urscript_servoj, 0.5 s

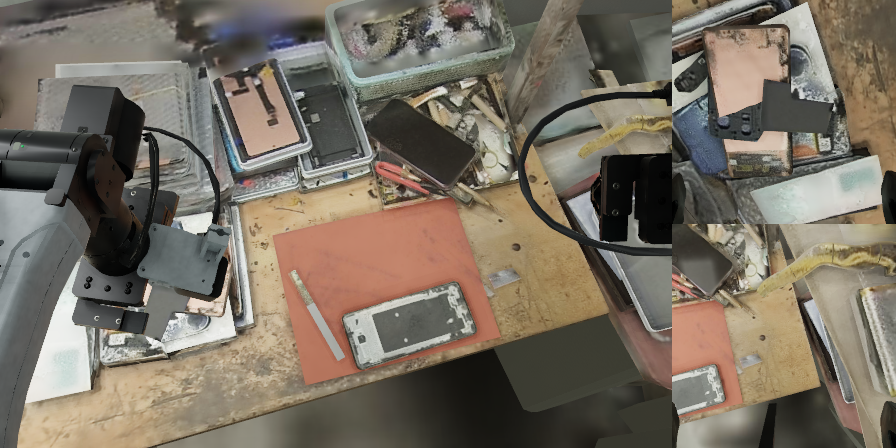R joints -14 76 97 -83 -6 -12, 272 -280 302, 48 -2 -88, -2 -100 1, 98. L joints -6 88 79 -82 0 94, 258 203 158, -1 0 -100, -98 18 1, 98. Camera 50 8 800, 38 -1 -93, -4 -100 0
servoj([-0.2429, 1.3256, 1.6968, -1.4505, -0.1014, -0.2063]) # right
rq_move(0) # right
servoj([-0.1047, 1.5337, 1.3833, -1.4292, -0.0007, 1.6432]) # left
rq_move(2) # left

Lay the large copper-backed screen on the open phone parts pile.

halt
